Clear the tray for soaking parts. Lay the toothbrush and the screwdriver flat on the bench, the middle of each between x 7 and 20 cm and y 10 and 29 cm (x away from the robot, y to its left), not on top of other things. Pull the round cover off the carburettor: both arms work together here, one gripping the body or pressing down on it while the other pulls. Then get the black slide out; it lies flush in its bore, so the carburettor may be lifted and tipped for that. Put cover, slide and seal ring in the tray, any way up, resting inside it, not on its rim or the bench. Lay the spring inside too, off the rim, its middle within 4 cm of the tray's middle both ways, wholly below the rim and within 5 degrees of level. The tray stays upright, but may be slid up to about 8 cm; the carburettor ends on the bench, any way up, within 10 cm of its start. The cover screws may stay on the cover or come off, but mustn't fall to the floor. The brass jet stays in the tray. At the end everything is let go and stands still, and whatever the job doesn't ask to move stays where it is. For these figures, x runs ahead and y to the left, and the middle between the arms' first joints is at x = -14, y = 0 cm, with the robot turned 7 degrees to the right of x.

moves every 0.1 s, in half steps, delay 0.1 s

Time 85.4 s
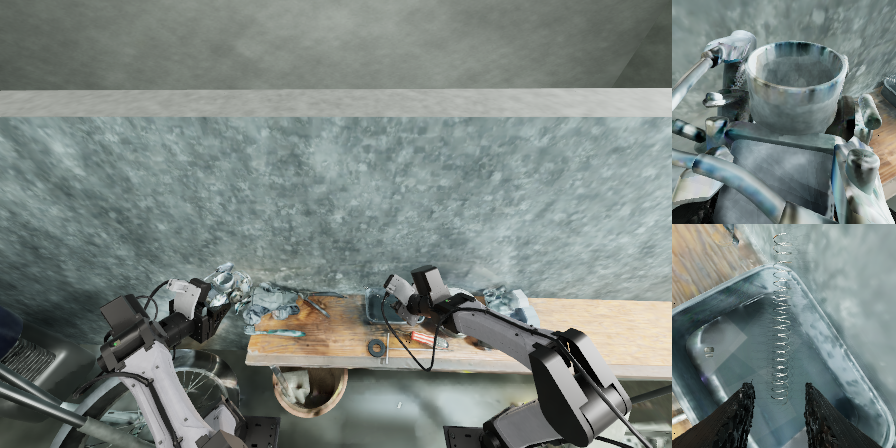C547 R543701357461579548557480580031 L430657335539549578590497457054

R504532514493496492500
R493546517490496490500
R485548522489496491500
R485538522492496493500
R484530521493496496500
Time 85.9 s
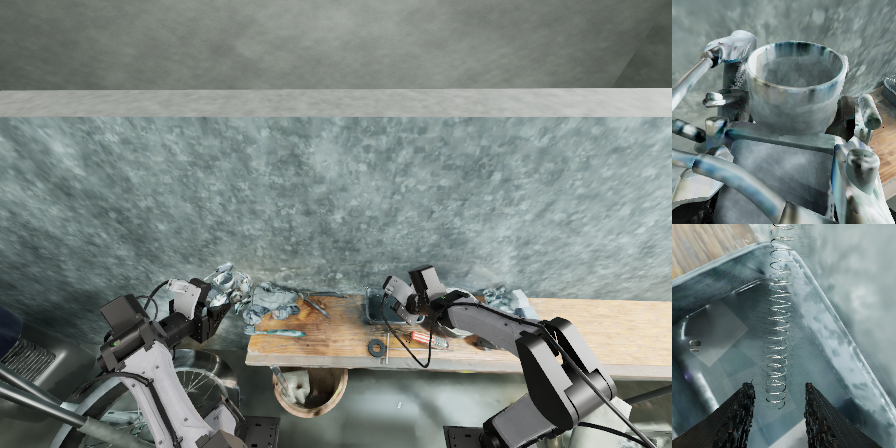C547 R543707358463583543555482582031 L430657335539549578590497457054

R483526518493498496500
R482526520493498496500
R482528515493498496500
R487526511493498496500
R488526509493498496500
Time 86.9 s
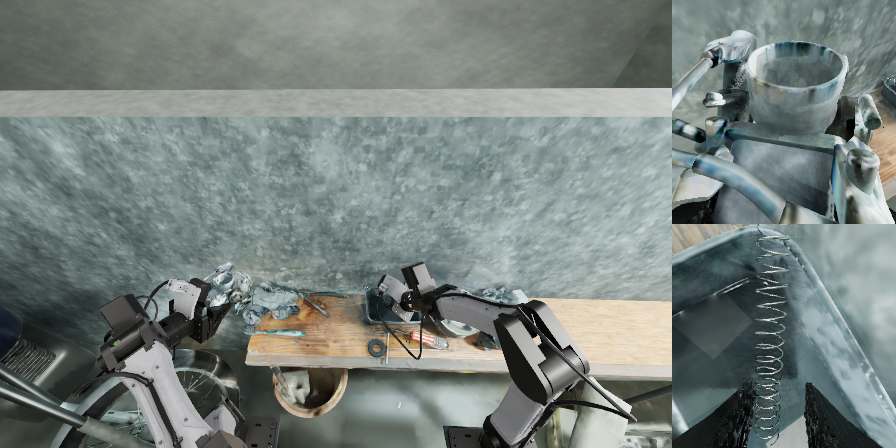C547 R541712362465585540554484582031 L430657335539549578590497457054

R490514506
R490514506
R490514506
R492514502
R494510499
R495506497
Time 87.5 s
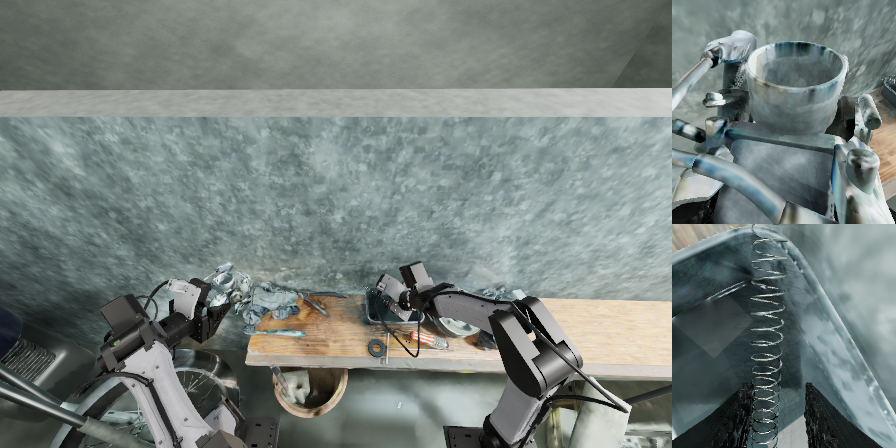C547 R540713362465585539554484583031 L430657335539549578590497457054

hold
hold
hold
hold
R503500499498500499495
R503500499500500500495
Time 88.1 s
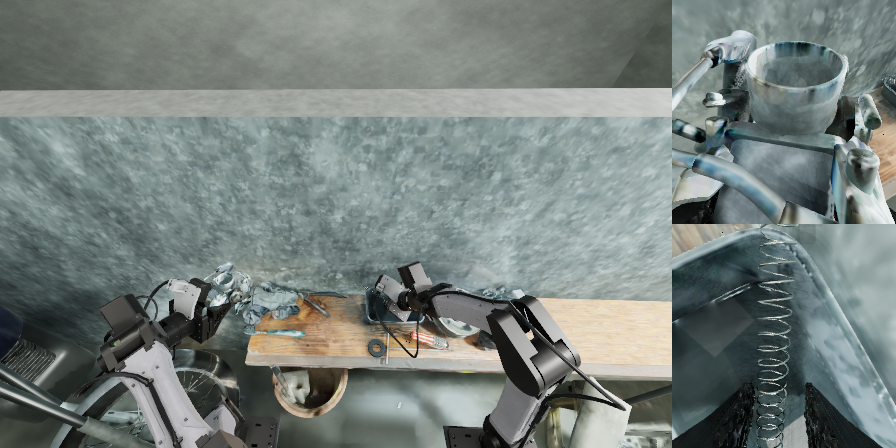C547 R540713363465585539553484583029 L430657335539549578590497457054

R503500499500500500492
R504502498498500499492
R504502498498500499492
R504502498498500499492
R504502498498500499492
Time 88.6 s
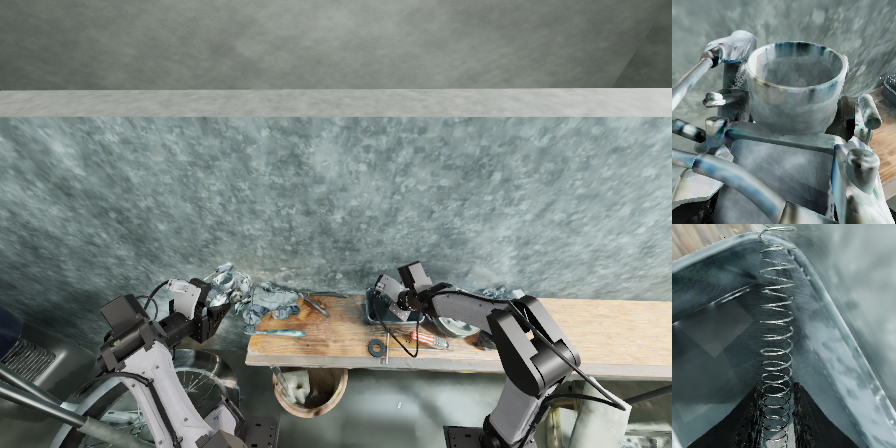C547 R540713363465585539553484583016 L430657335539549578590497457054

R502502497498500499493
R502502497498500499494
R502502497498500499495
R502502497498502499495
R502502497498502499506
hold
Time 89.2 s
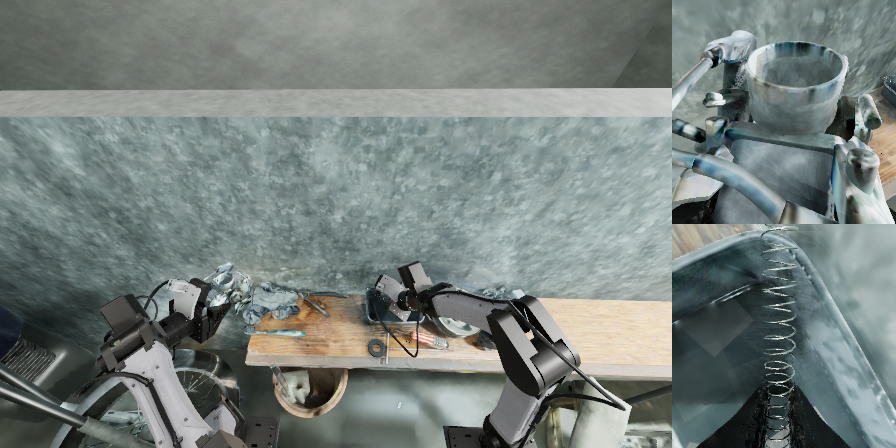C547 R540713363465585539553484583014 L430657335539549578590497457054

hold
hold
R505488499501500498500
R510476499
R519474504504490489500
R526472508508480482500
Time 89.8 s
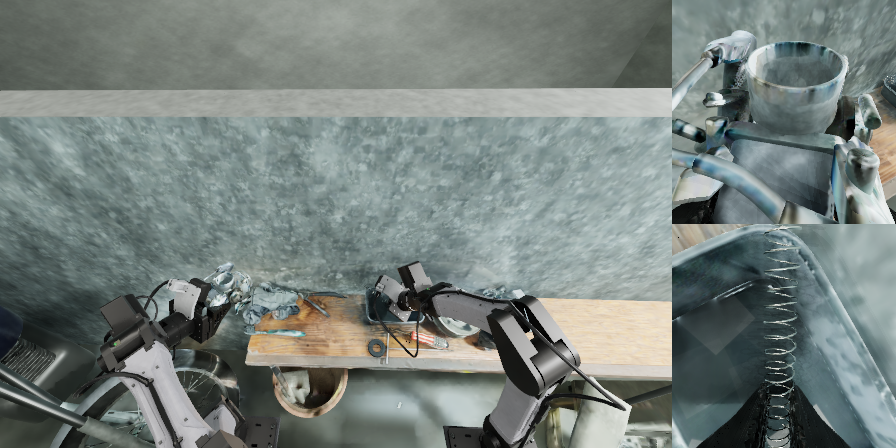C547 R540714362466587536552485584014 L430657335539549578590497457054

R533472514514472476500
R542474519519468471500
R544476520521464468500
R544476520522462466500
R538478522524462466500
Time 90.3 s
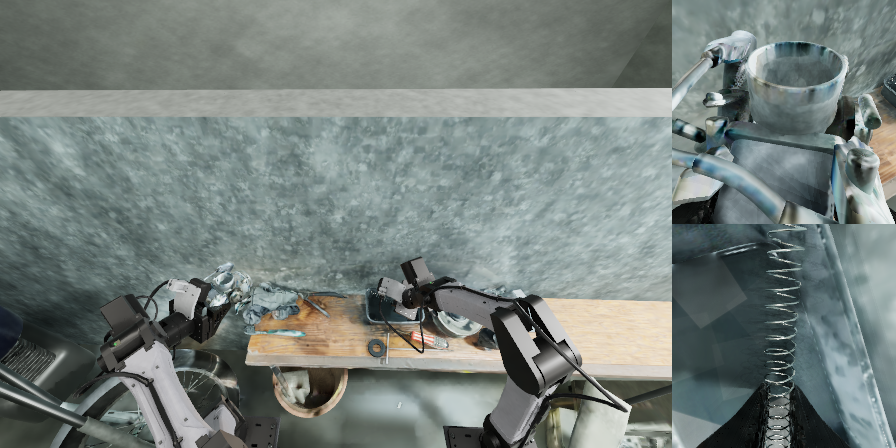C547 R546713363473590535529473592014 L430657335539549578590497457054

R534482522524462466500
R521488519522466469500
R513494517520470472500
R508496514517476478500
R505502515513484485500
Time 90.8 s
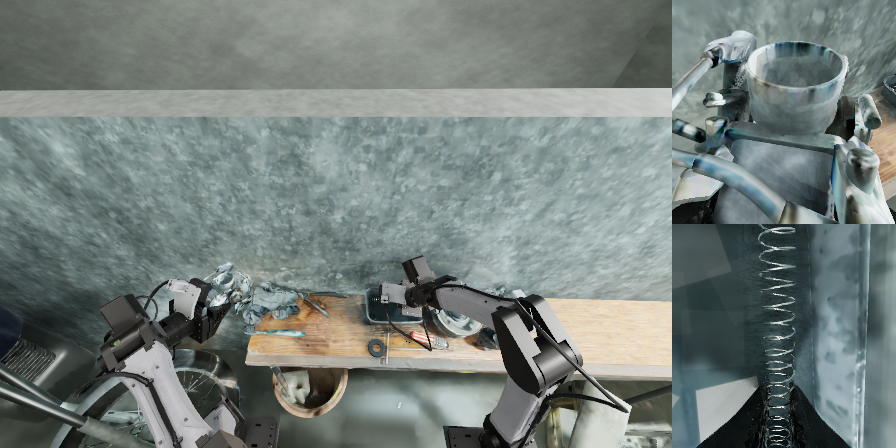C547 R550713364480591537508464593014 L430657335539549578590497457054

R502508513510490490500
R500514512508494493500
R498516511507496495500
R498512512509498496500
R496506511510498499500
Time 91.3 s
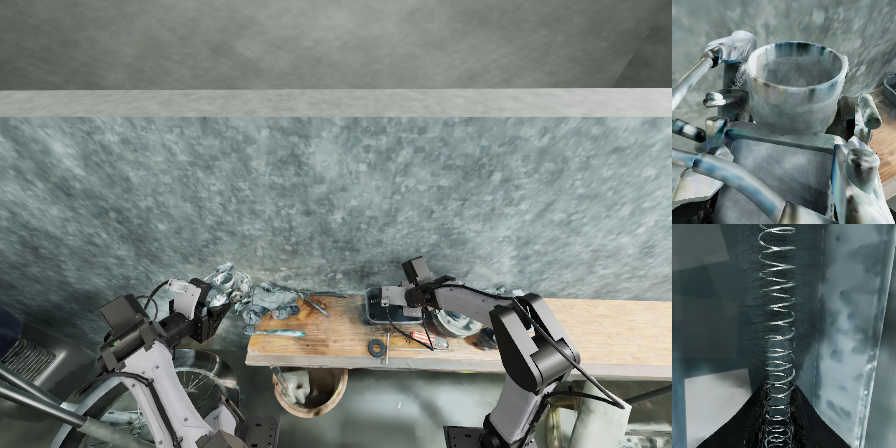C547 R550715364482591537503463593014 L430657335539549578590497457054

R497504510510498499500
R498506508508498498500
R499506506506498497500
R500506504
R501506503
